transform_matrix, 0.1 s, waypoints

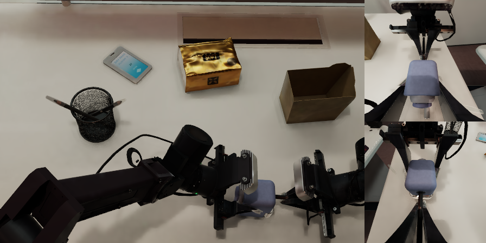R 334 -221 46, -2 79 -62, 100 1 -1, 6. L 335 -144 54, -2 -88 -48, -100 1 1, 57. Camera 27 4 866, 50 0 -87, 5 -100 3
right matrix: 0.004 1.000 -0.016 0.334 0.618 0.010 0.786 -0.221 0.786 -0.013 -0.618 0.046; gripper: 0.006
left matrix: 0.008 -1.000 -0.016 0.335 -0.479 0.011 -0.878 -0.144 0.878 0.015 -0.479 0.054; gripper: 0.057

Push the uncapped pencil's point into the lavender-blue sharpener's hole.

right matrix: 0.009 1.000 -0.013 0.335 0.610 0.005 0.792 -0.209 0.792 -0.016 -0.610 0.046; gripper: 0.000
left matrix: 0.019 -1.000 -0.014 0.339 -0.480 0.004 -0.877 -0.140 0.877 0.023 -0.479 0.054; gripper: 0.045
